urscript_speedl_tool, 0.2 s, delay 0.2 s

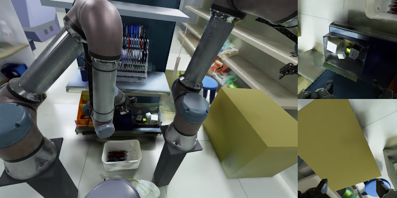R 802 314 642, 22 88 42, -91 3 41, 87. L -53 649 693, 30 78 56, -88 45 -15, 72. Camera 566, 8 64 76, 99 -12 0

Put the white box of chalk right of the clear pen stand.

speedl(in_tool([0.000, 0.000, 0.000, 0.00, 0.00, 0.00]), a=5) # right
rq_move(1) # right
speedl(in_tool([0.077, -0.098, 0.237, -0.15, 0.10, 0.26]), a=5) # left
rq_move(44) # left
